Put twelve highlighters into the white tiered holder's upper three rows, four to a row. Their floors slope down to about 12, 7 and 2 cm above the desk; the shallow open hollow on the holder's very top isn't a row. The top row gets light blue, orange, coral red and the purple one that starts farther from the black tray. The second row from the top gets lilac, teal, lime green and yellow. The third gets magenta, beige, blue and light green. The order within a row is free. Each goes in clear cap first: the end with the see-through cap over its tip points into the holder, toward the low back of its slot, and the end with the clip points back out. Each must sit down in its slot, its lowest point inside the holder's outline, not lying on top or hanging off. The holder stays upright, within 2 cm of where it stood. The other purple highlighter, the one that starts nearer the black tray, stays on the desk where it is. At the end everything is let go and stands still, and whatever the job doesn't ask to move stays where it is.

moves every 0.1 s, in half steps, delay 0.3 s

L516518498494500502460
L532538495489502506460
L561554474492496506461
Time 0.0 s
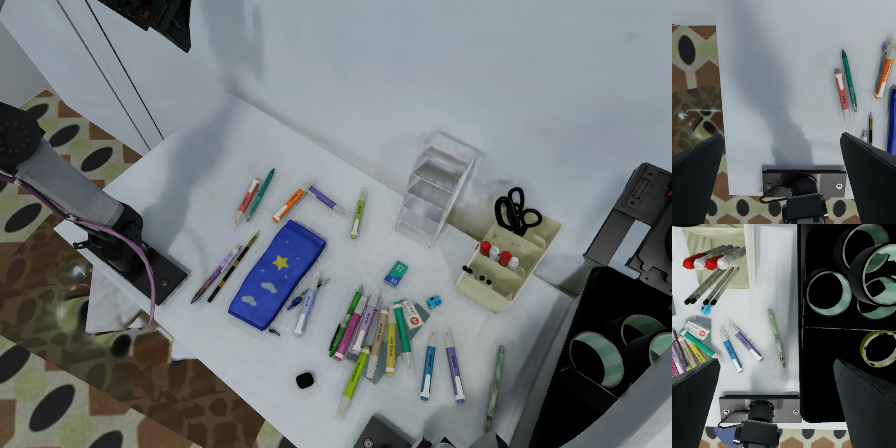C560 R581604294528587540583499444087 L433602393528586542583501444087

L583560460497488505482
L596568444504478502491
L597566441513468497500
L594572438516462495500
L591580441518458494500
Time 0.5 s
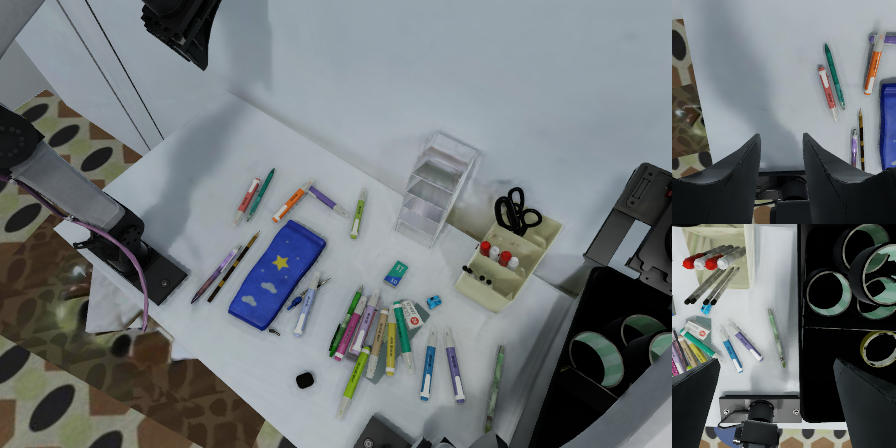C560 R581604294528587540583499444087 L446612388526589536579502439031

L591584444518456491500
L593586447521456488500
L598594450523458487500
L598600450524458489500
L596598450528460483500
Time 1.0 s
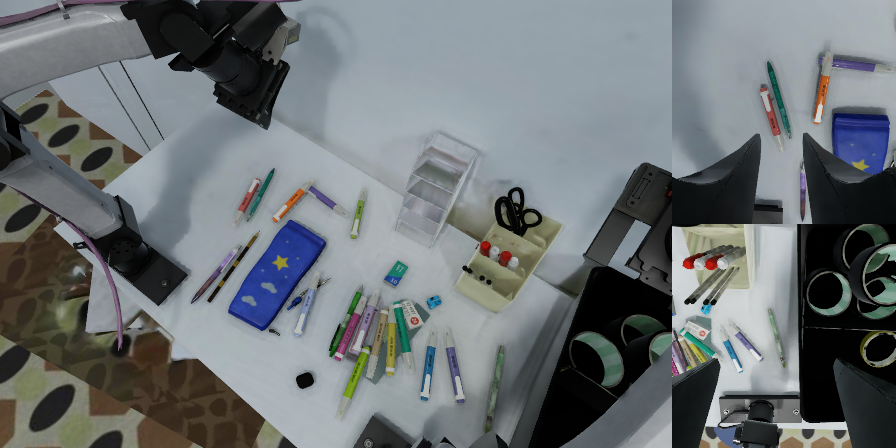C560 R581604294528587540583499444087 L470630373524585547585505447031

L597594449531460478500
L596588450533460471500
L596582450534462466500
L581564461531466462500
L572544471529470462500
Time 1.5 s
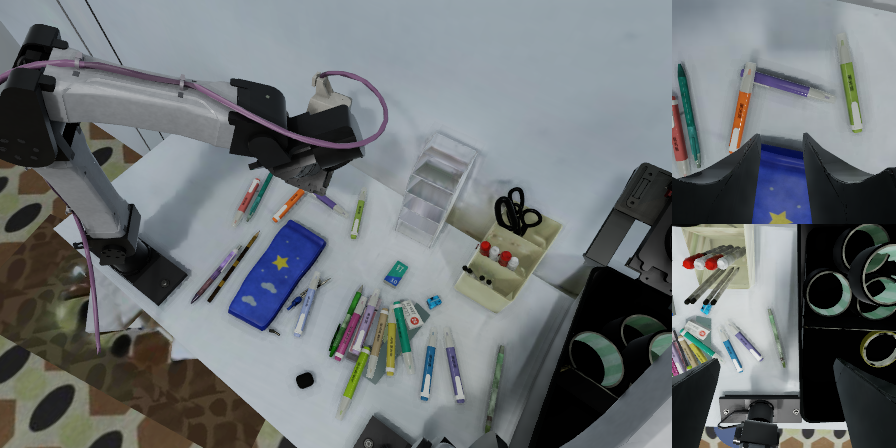C560 R581604294528587540583499444087 L493652358522576562592505462031

L557518488524476466500
L546506494519482472500
L531494504512488480500
L527486505509492483500
L521484504507494487500
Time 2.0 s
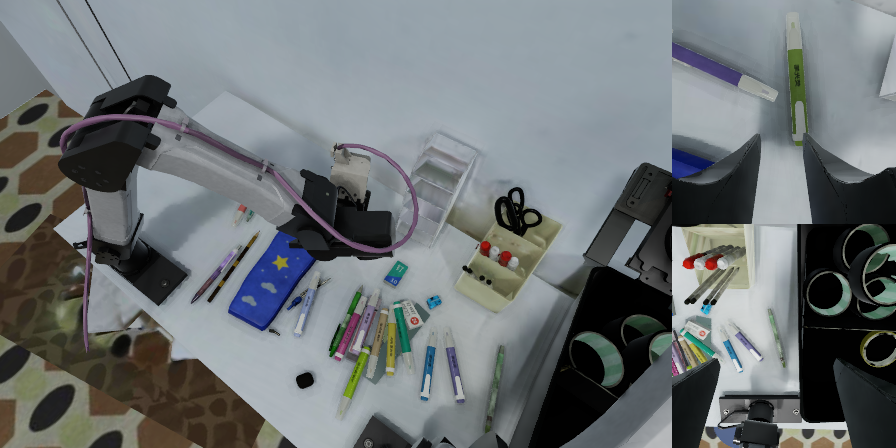C560 R581604294528587540583499444087 L505668348521562575597498475031

L518486504505496491500
L517486502505496491500
L517488502505498493500
L511490501505498493500
L506496501
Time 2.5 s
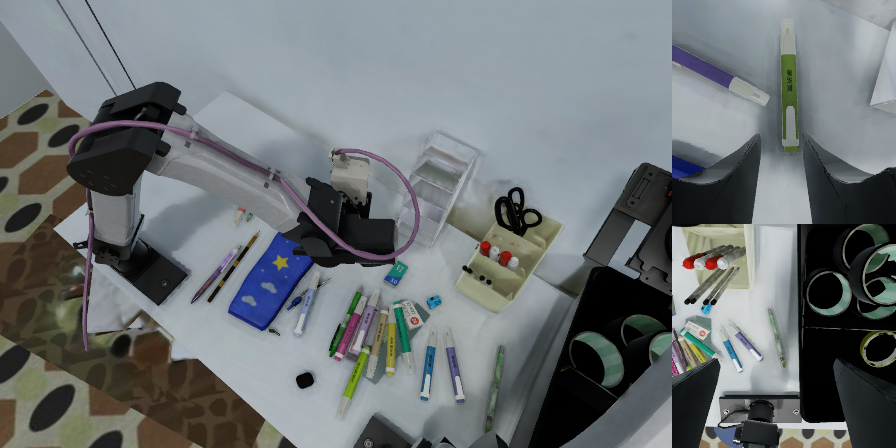C560 R581604294528587540583499444087 L506669348522559578597493478031

hold
hold
hold
hold
hold
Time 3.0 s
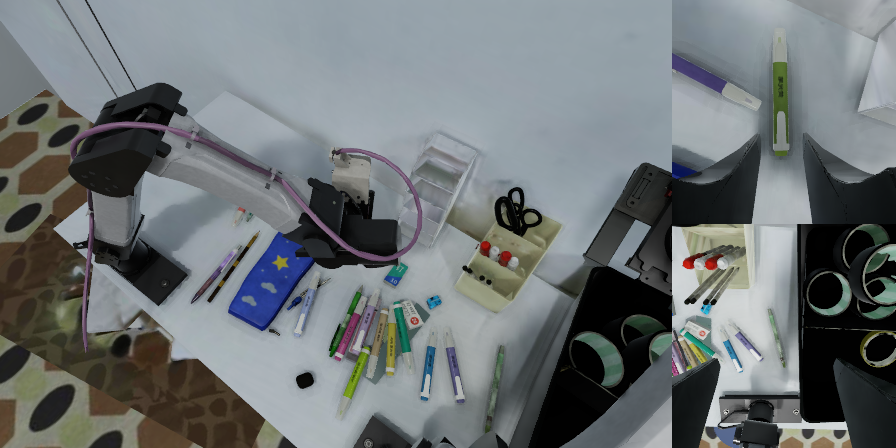C560 R581604294528587540583499444087 L508667349523556579597491479031

L502516503499500506500
L505530506499498508500
L505530506499498508500
L499528506499500508500
L500522503499500508500
L500520503501500507500
L498520501499500508500
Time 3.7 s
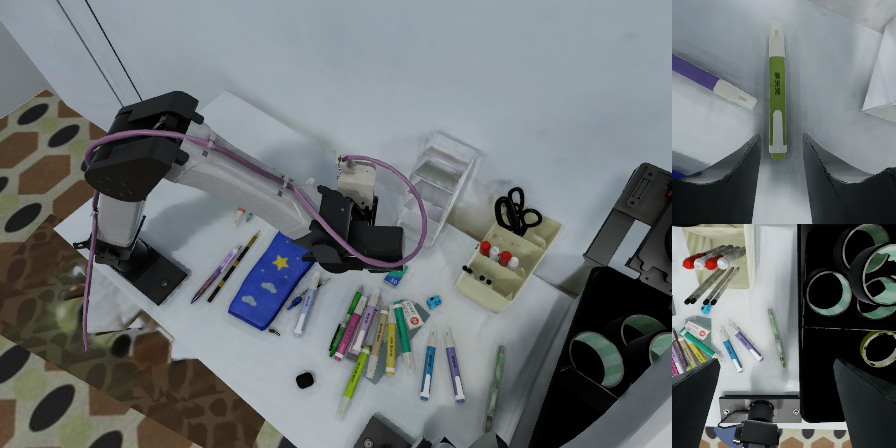C560 R581604294528587540583499444087 L509671348521557580598494479031

L495518504499500508500
L497516502499500506500
L495518504499500506500
L492518503501500507500
L495512504
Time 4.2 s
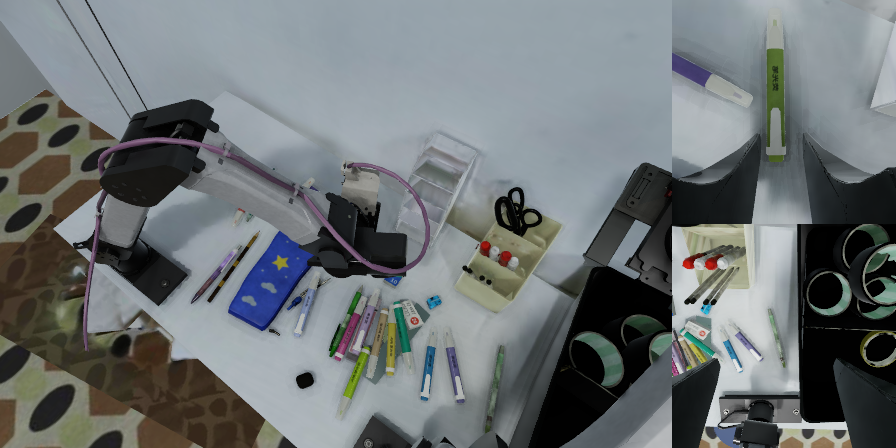C560 R581604294528587540583499444087 L510675348519557580598497479031

L495506504
L495504504
L495504504
L495504504
L495504504
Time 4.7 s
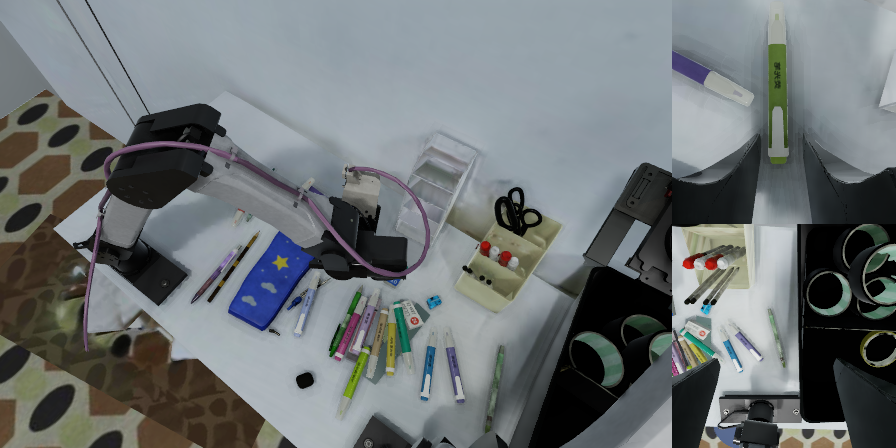C560 R581604294528587540583499444087 L509677349518557580598499479031

L495504504
L497504502
L497504500
hold
L499502498498500501470
L497502500498500501470
L499502498497500500488
L500502497497500500488
L499502498498500501488
L494484499498500497490
L489464499497500492490
L491428489489500480490
L495390481484502467490
L507366454464498452490
L510368429445496447490
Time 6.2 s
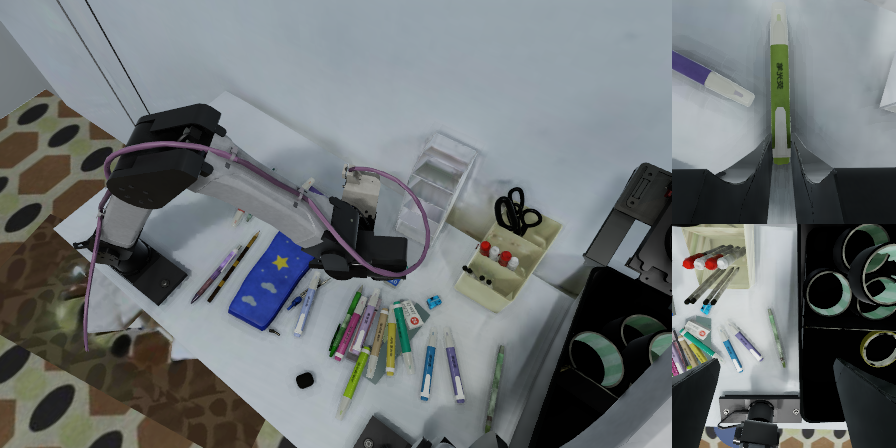C560 R581604294528587540583499444087 L509677348518558580598499479013

L508378407431496445490
L510382390420496444490
L519374388417498441490
L529364388416498439490
L542362395416500439490
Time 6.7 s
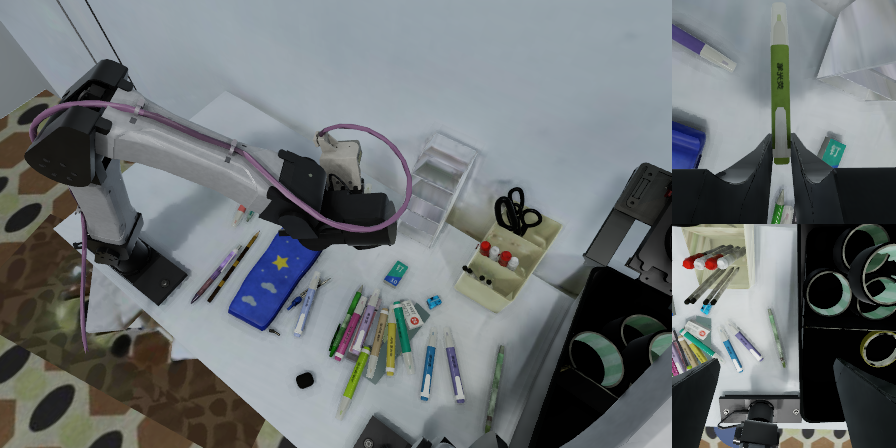C560 R581604294528587540583499444087 L509655339534570562594468485013

L553360399418504438490
L561410439435500450490
L564458478452494462490
L547492504470492478490
L528522516483492491490
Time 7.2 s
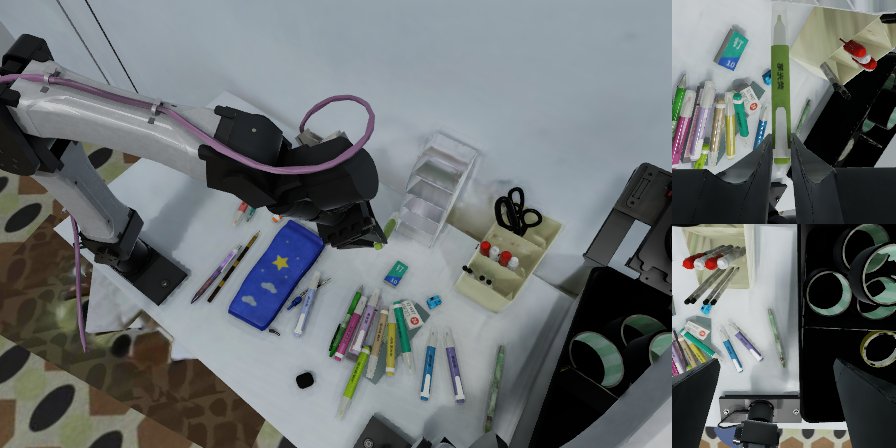C560 R581604294528587540583499444087 L518634320562575525575435509013

L507528509489494499490
L498518504493496501490
L495506504
L495504504
L495504504
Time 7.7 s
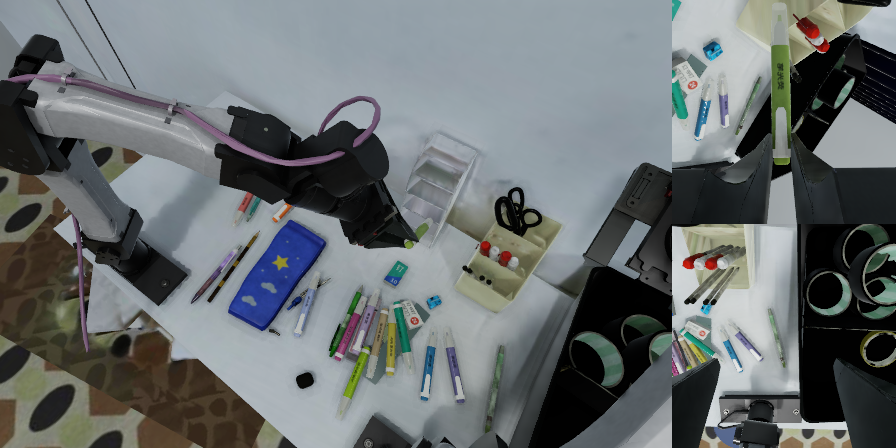C560 R581604294528587540583499444087 L527632319571568516565427522013

L497504505
L497502505
L497498502
L497496500
L497494500
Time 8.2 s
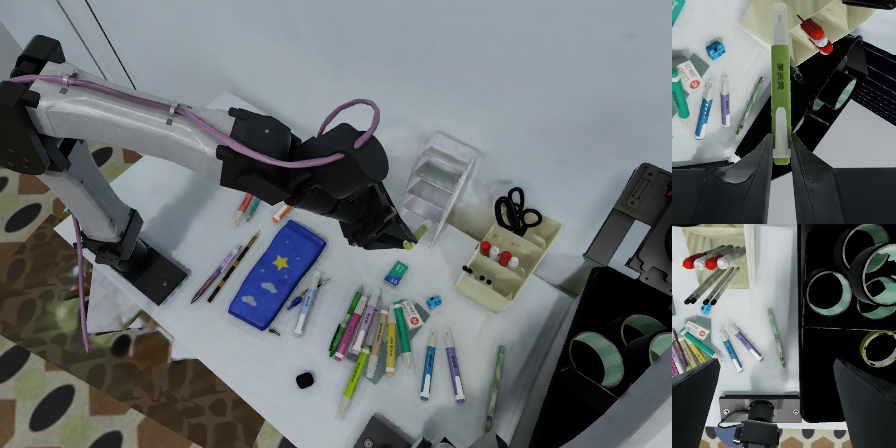C560 R581604294528587540583499444087 L526633319571569516565428524013

L500492500
L500492500
L500492500
L502500506
L506510513500496500490
L508514519502494499490
L512516521500492497490
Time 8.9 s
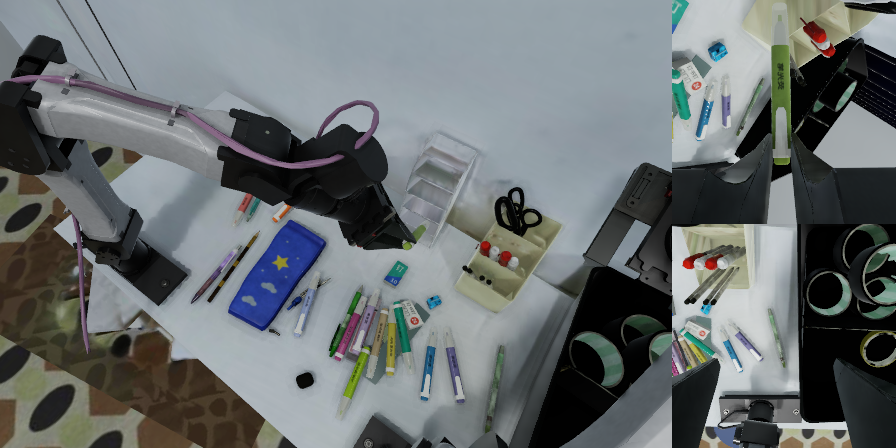C560 R581604294528587540583499444087 L526633320571569516565428525013

L513522523502490499490
L514528524502490499490
L515534526501488502490
L515542529502488503490
L515544529501488504490
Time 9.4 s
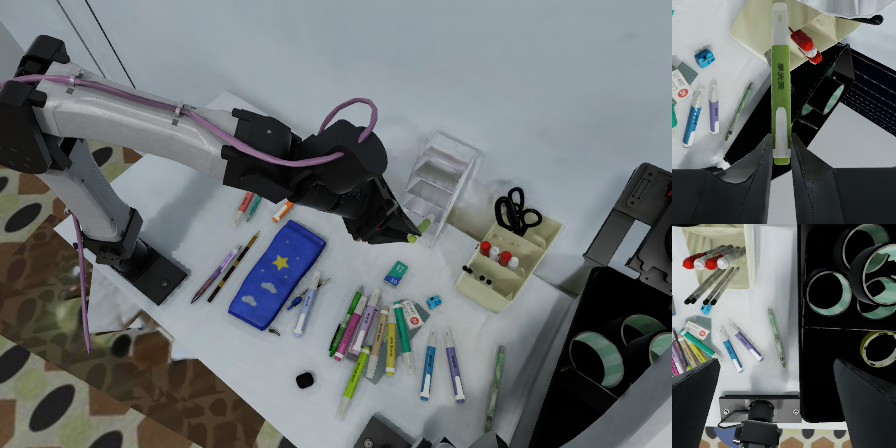C560 R581604294528587540583499444087 L529633322574565517560425528013

L514544527501488504490
L512544528502490503490
L511546527502490503490
L513562533500492503490
L517572538497492502490
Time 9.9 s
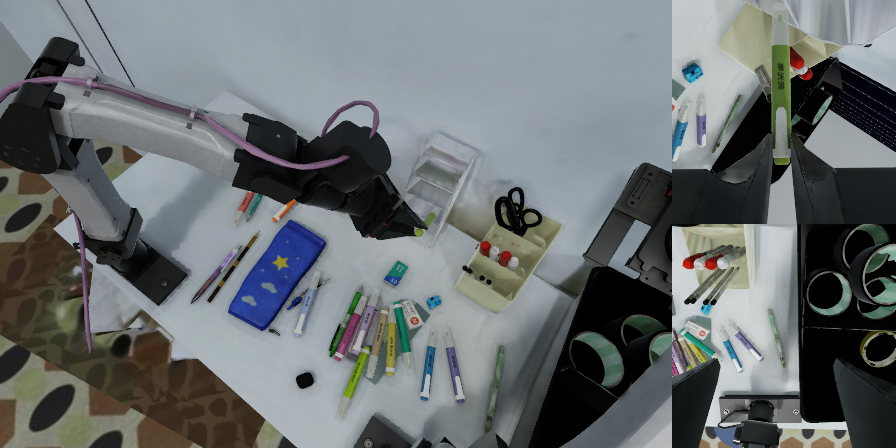C560 R581604294528587540583499444087 L532635326575563520556424532013

L509568531498492507490
L511562524495496504490
L516548518493498498490
L516550520493500498490
L511554517493500501490
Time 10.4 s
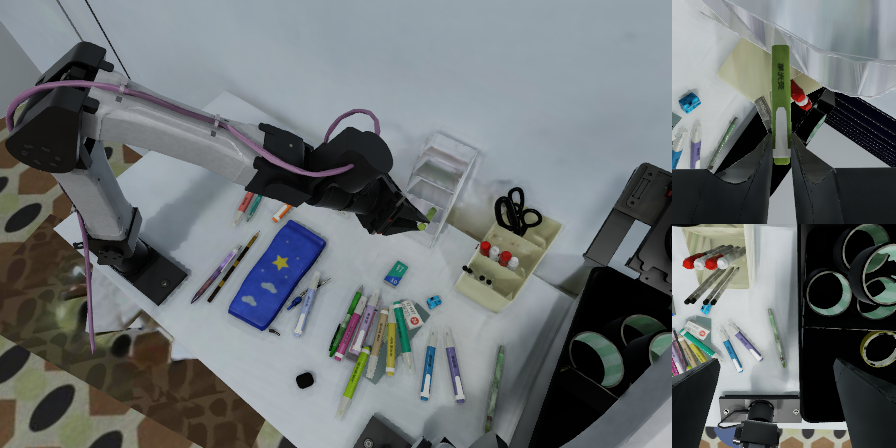C560 R581604294528587540583499444087 L534642332576561523552422535013

L507548509494502502490
L505542506494502502490
L506538508496500501490
L507540509496500501490
L506542508494500502490
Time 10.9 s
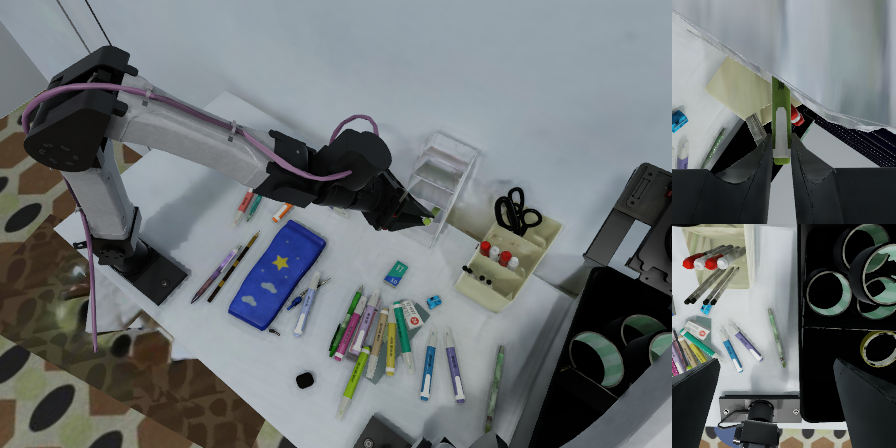C560 R581604294528587540583499444087 L537646337579556522546420539012

L502536503
L500528497
L500524497
L500522497
L500524497
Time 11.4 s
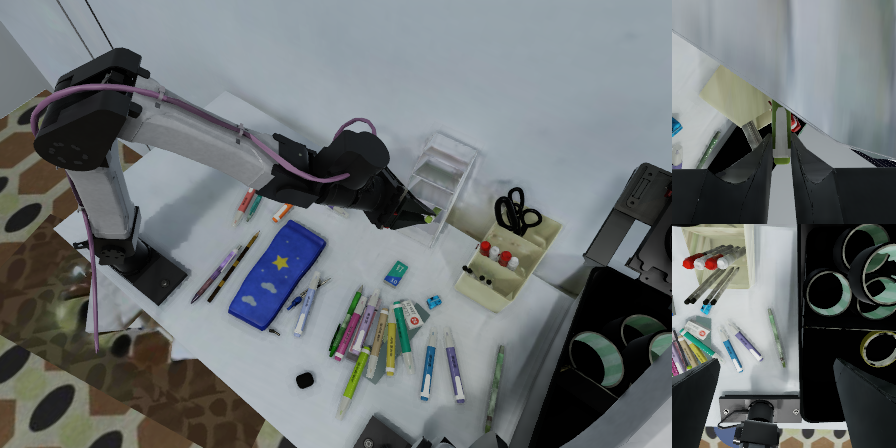C560 R581604294528587540583499444087 L539648338581554521543420541012

L500522497
L500524497
L500524497
L500522497
L500516497
L502508499
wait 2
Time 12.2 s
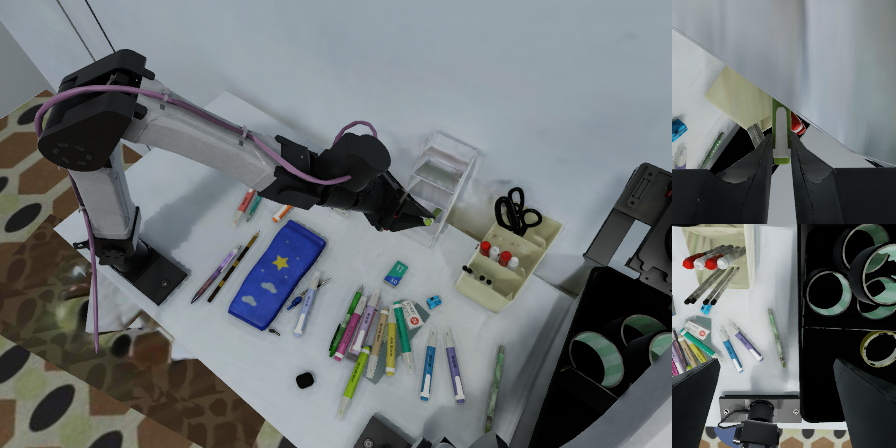C560 R581604294528587540583499444087 L539650338580556521544421542012

hold
L502496499
L502496499
L502496499
L503496500
L503496500
L503496500
L503496500
L503496500500500497514
L503496500500500497510
L502496499502500499508
hold
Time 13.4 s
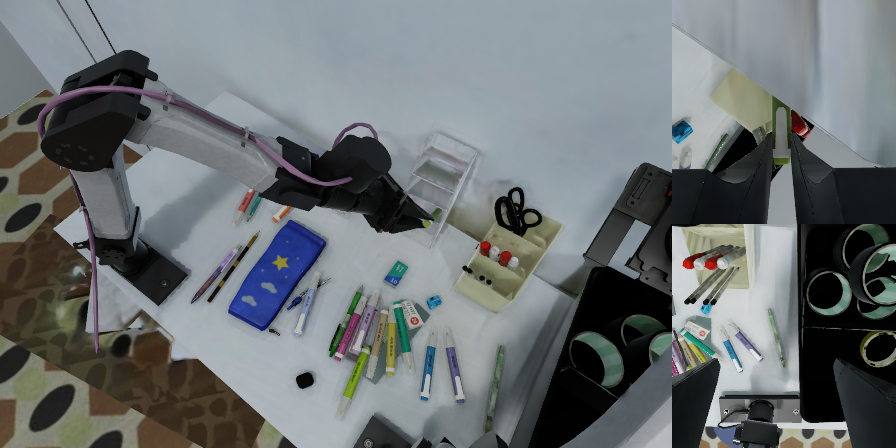C560 R581604294528587540583499444087 L538651338580557521545421542013

L501496502
L501496502
L498478481501504494500
L492460461499506493500
L494440451505508493500
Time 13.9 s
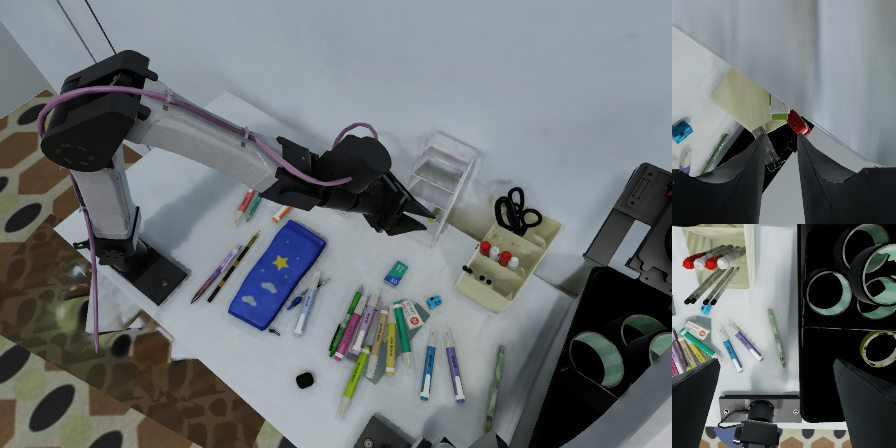C560 R581604294528587540583499444087 L538651338580557521545421542022

L495418445508508494500
L489454457524516514500
L482496468537524534500
L466530473548534548500
L459546474552540553500
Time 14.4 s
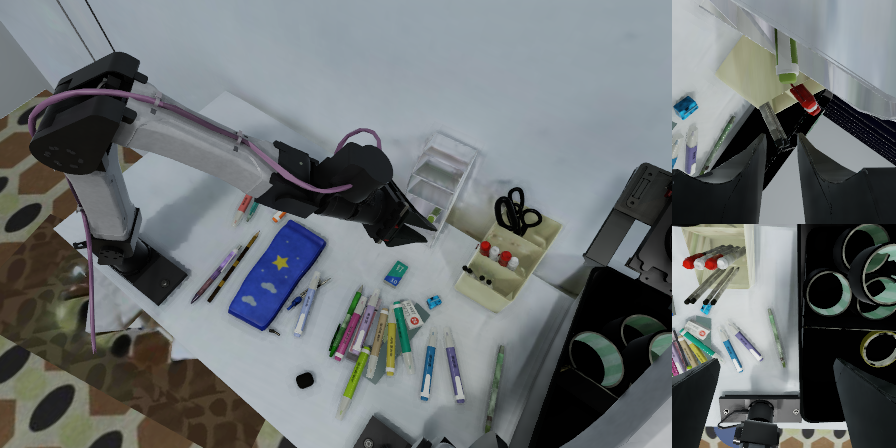C560 R581604294528587540583499444087 L538648330579559516550422538022

L450562473556544558500
L448568473557546559500
L447562475557548559500
L447554478557550559500
L451540490552546553500
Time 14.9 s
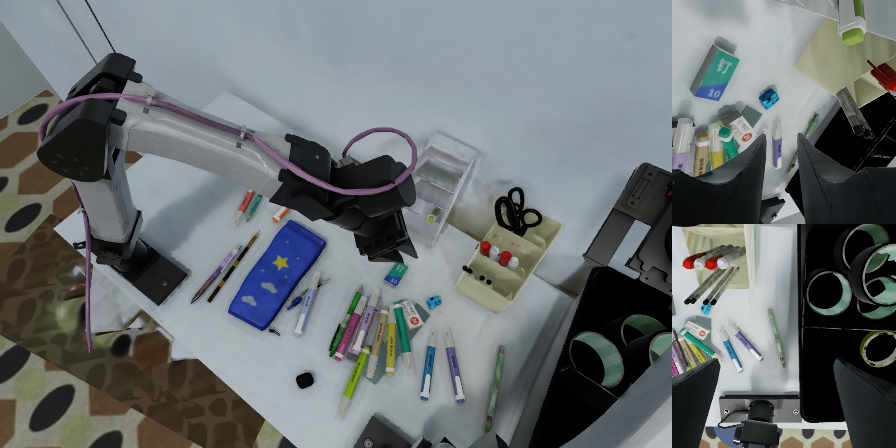C560 R581604294528587540583499444087 L528656323556581518582443506022

L458532498546542545500
L472522507535532531500
L483518511526524523500
L490508513518514514500
L493502511513508507500
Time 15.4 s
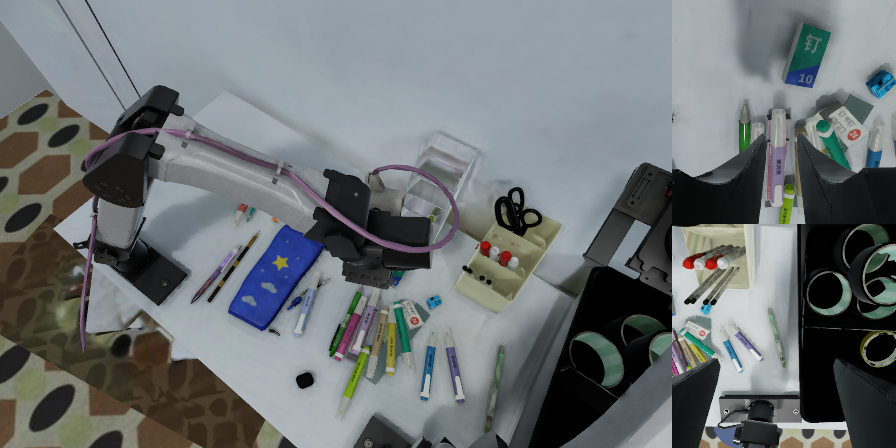C560 R581604294528587540583499444087 L517667316527592529593482468022

L495498509510506503500
L495498507510506503500
L493498508508504504500
L493498508508504504500
L495498507507502502500
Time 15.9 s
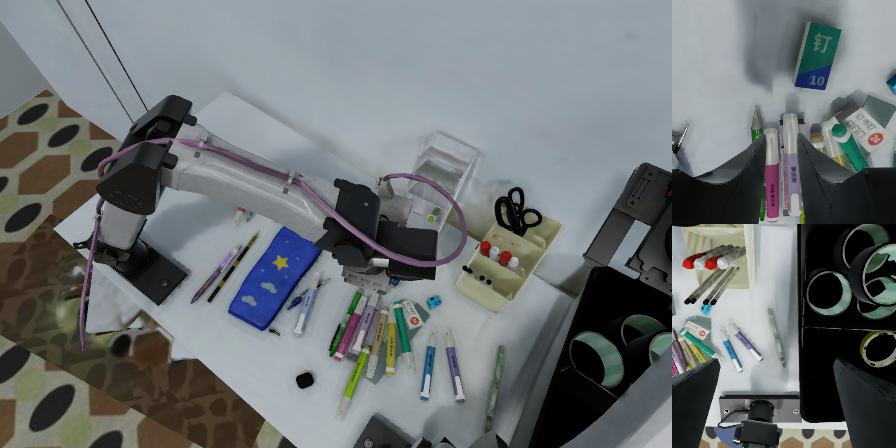C560 R581604294528587540583499444087 L516669317524591533592490462022

L498498504
hold
hold
hold
hold
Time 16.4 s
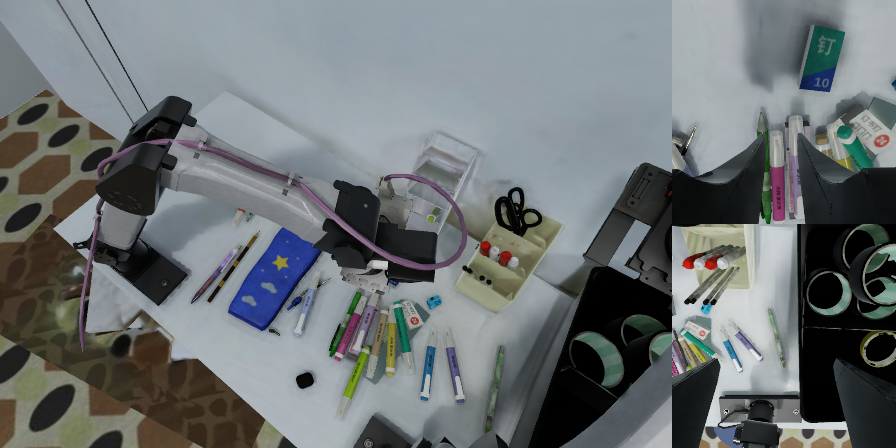C560 R581604294528587540583499444087 L515669318523591535591492460022

hold
L497514500500500503478
L496526498501500507478
L494540499502500512492
L496546498502500512500
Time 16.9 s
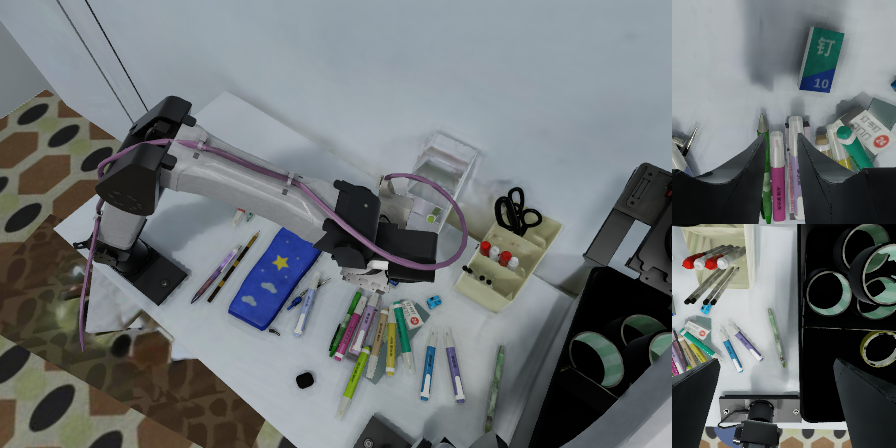C560 R581604294528587540583499444087 L516668318523590536591493460015

L495538494502500509500
L494528492501502507500
L489514483
L481506476
L478502472
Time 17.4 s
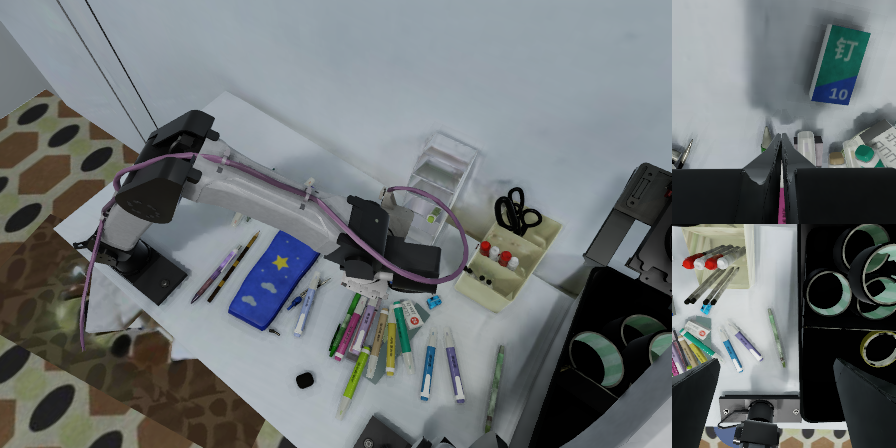C560 R581604294528587540583499444087 L514676318517591537591500459000

L475502474
L475500484500494500500
L477496487500492500500
L479492489499492498500
L483490488498494497500
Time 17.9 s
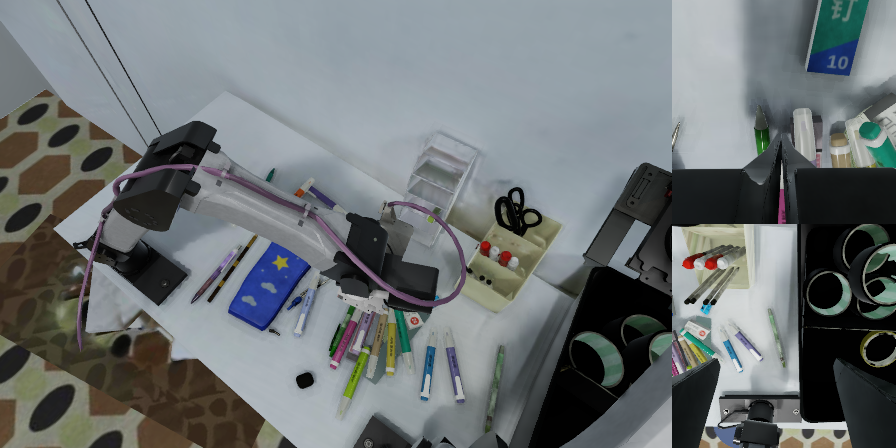C560 R581604294528587540583499444087 L513678312517591537590501456000

L491492492498494497500
L499494496499494496500
L500492497499494496500
L500492497499494496500
L500492497498494497500
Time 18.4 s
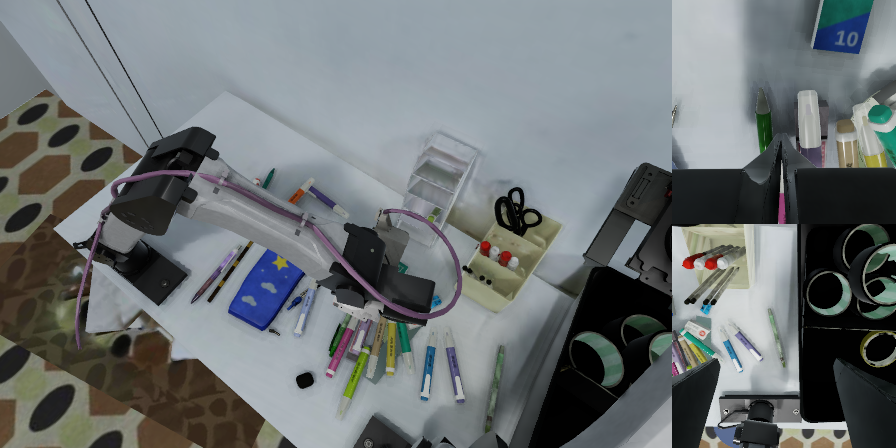C560 R581604294528587540583499444087 L511678310516591537590502457000

L500492500498494497500
L502492499498496497500
L502492499498496497500
L502492499
L502492499
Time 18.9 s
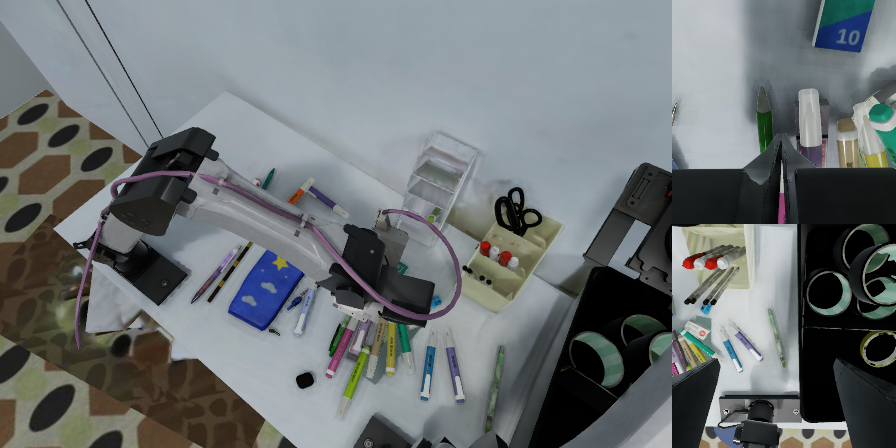C560 R581604294528587540583499444087 L511678310516591537590502457000

L502494499
L502494499
L500494500
L500494500
L500494500
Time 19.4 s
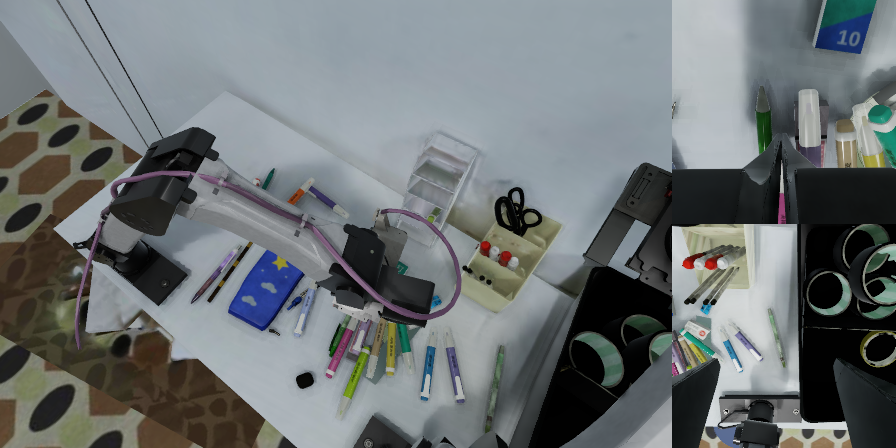C560 R581604294528587540583499444087 L511678310516591537591501459000

L500494500
L500494500
L499496498
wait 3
L498486501500500497500
L498468501499500493500
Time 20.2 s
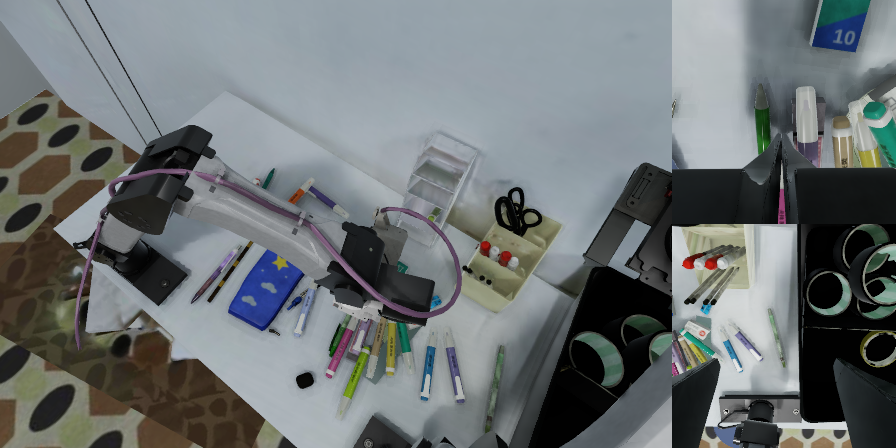C560 R581604294528587540583499444087 L511677309517591537591500459000

L503432472501502482500
L507408444502506473500
L471430406526500475530
L440458382548492477530
L444494394556486471520
L471518416551482462500
L496540460541482468500
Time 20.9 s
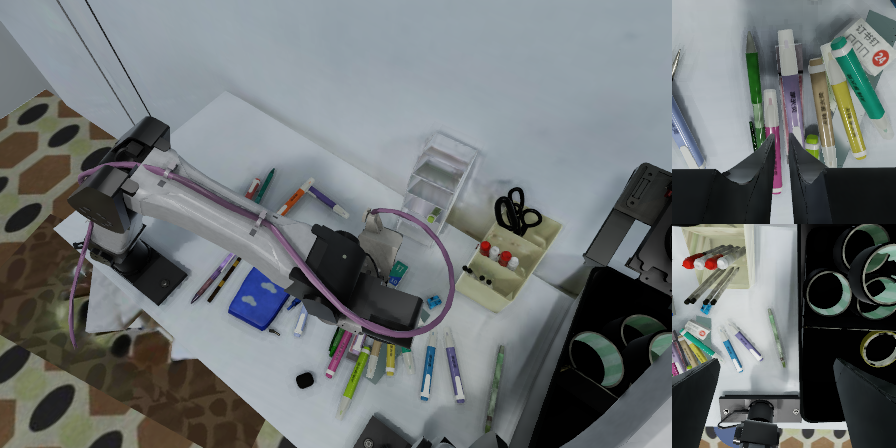C560 R581604294528587540583499444087 L506664298526588540589494455019

L512542486530484474500
L522528498517490479500
L520516502512494486500
L514514502509498493500
L513516500509500495500
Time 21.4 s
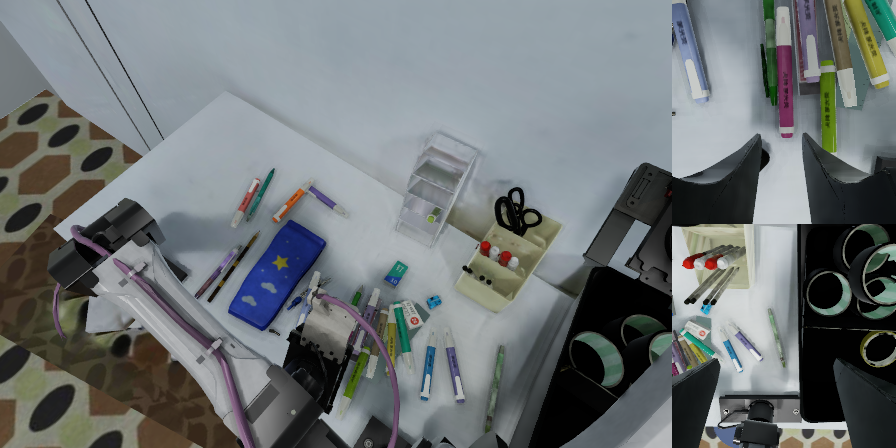C560 R581604294528587540583499444087 L497665282534571561590494457030

L508520501509500498500
L508520501509500498500
L504518502507502499500
L502510499
hold
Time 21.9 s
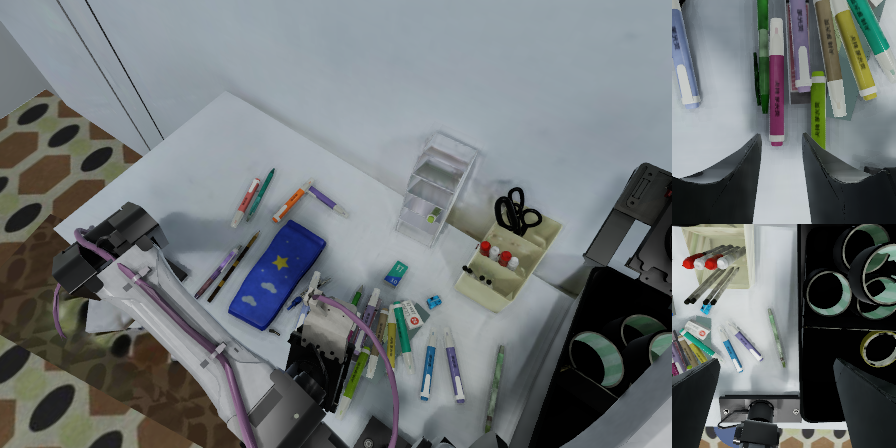C560 R581604294528587540583499444087 L499665283536568564591490459030

hold
L500504500
L500504500
hold
hold
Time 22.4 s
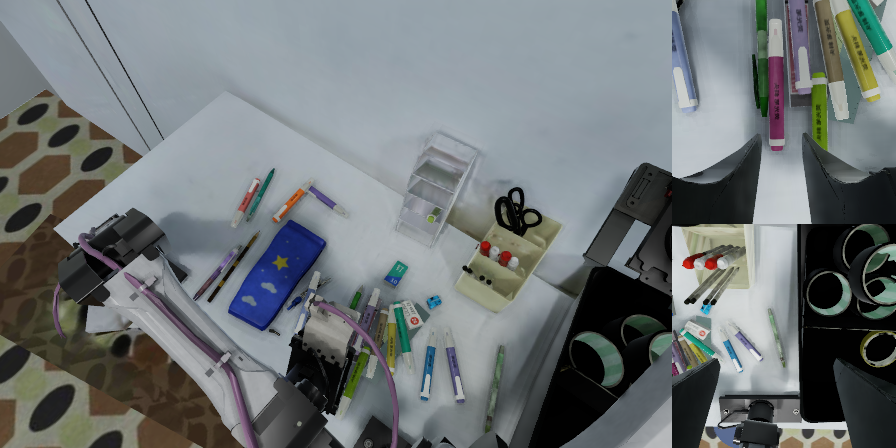C560 R581604294528587540583499444087 L499666283537566565590491458030

hold
L498504501
L498502501
L497502502
L498520501504500505500
L498534501506500508500
L500532500505500506500
L503526498504500505500
L506514495
L506514495501500502500
L506512495
L506510495500500500500
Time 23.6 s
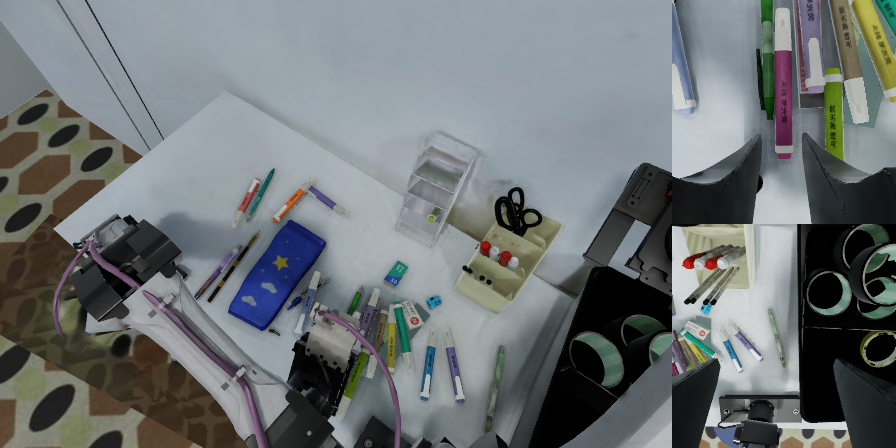C560 R581604294528587540583499444087 L498673283534565568591497458030

L508508494500500500500
L508508494
L508508494500500500500
L506502495
L505502493
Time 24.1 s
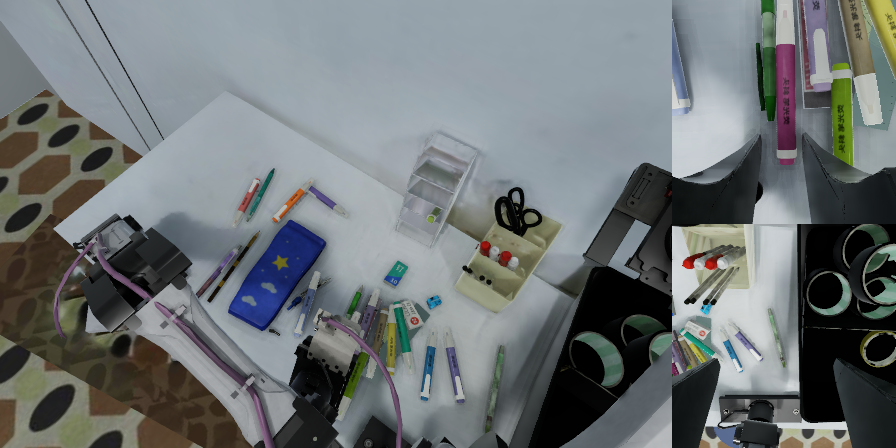C560 R581604294528587540583499444087 L498677284532564569591500458030

L503502495
L503502495
L502502496
L502502496
L502502496
hold
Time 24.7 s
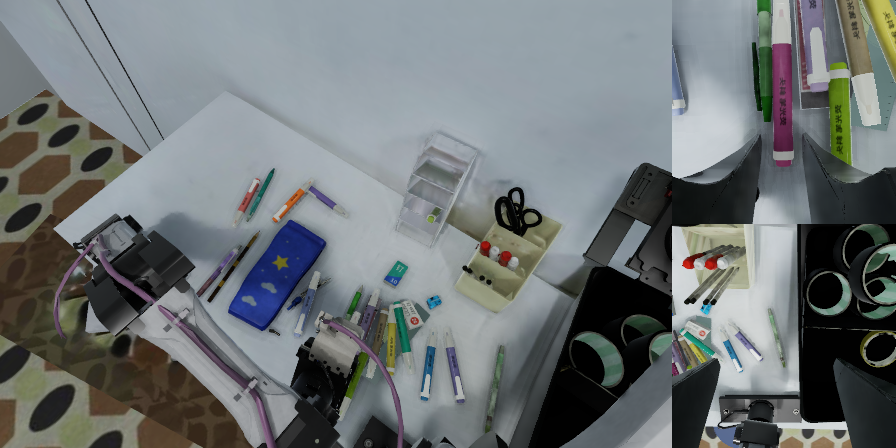C560 R581604294528587540583499444087 L499677283533564570590500457030

hold
hold
hold
L497502500498500501470
L497502500498500501470
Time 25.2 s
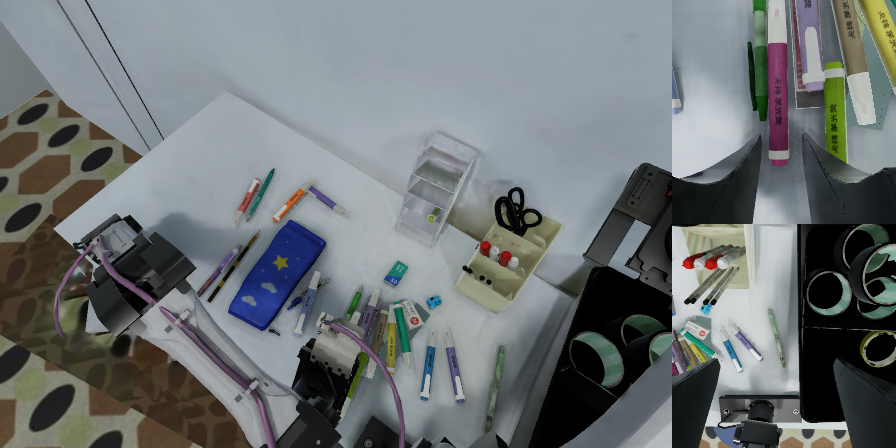C560 R581604294528587540583499444087 L499677283533564569590500457030

L497502500498500501488
L497502500498500501489
L497500500500500503489
L492480503497500500490
L492460506495500497490
L492422532487492490490
L497384554476486483490
L522358567455480469490
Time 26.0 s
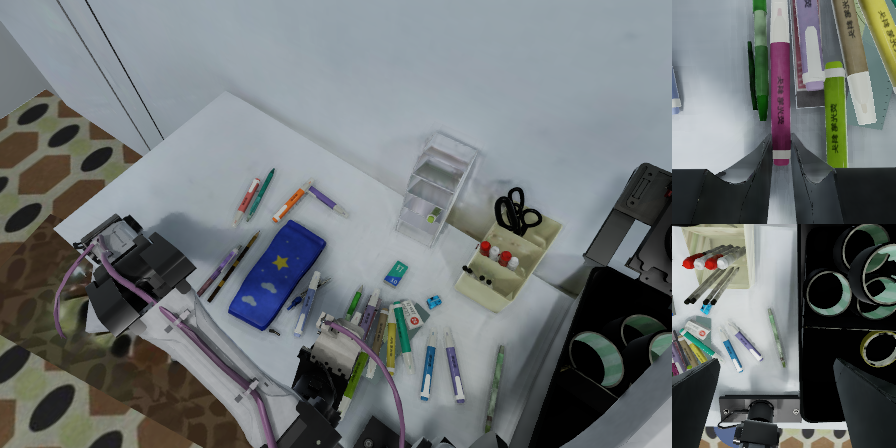C560 R581604294528587540583499444087 L499677283533564569590500457012

L542352579438476460490
L543358593432478457490
L535368602434482458490
L525376600434486458490
L522382595434490458490
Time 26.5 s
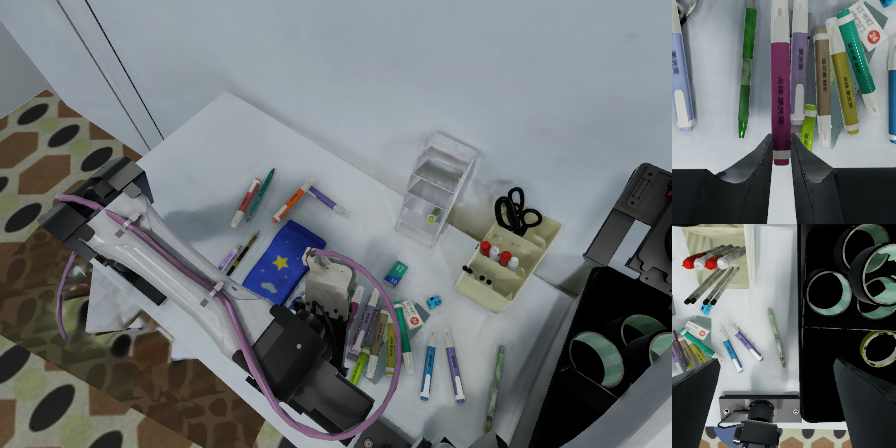C560 R581604294528587540583499444087 L503659293537576553593473473013

L517390583432496457490
L517394570430502453490
L529442546447504463490
L541486526465504472490
L531518511479502486490
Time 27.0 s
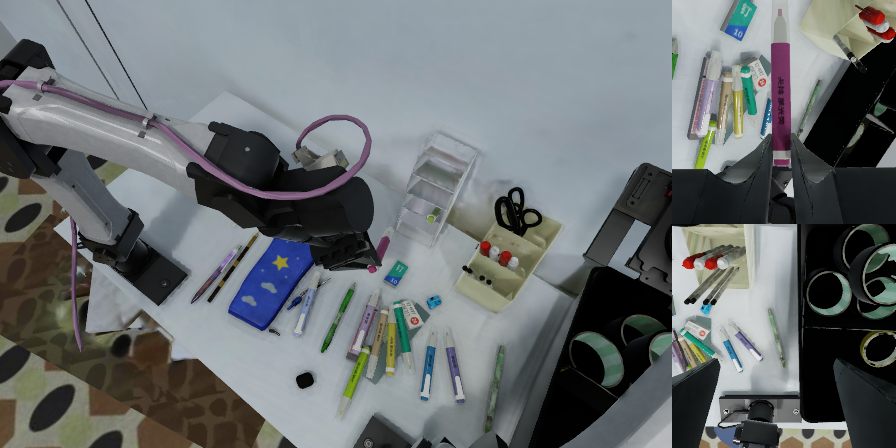C560 R581604294528587540583499444087 L514635315561576522577436509012

L520530509486500496490
L507522512492496499490
L500506510496494498490
L495500509497494500490
L495498509499494498490
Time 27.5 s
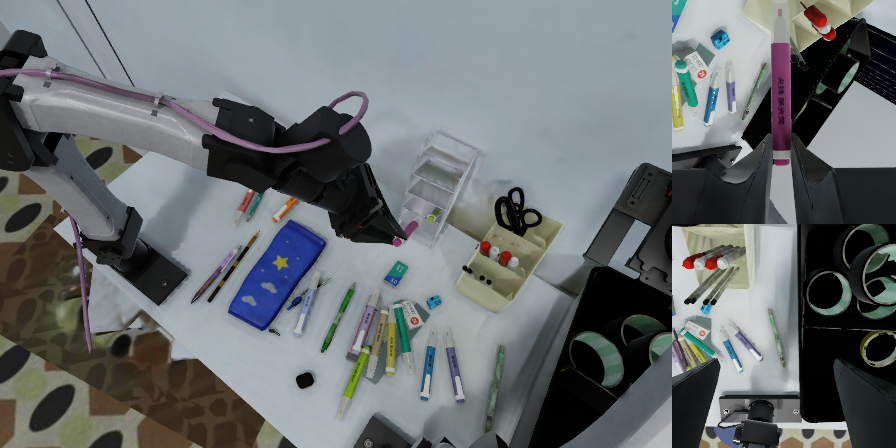C560 R581604294528587540583499444087 L523632320574567507565427522012

L495498509
L495498509
L496494508
L498490507
L498488507
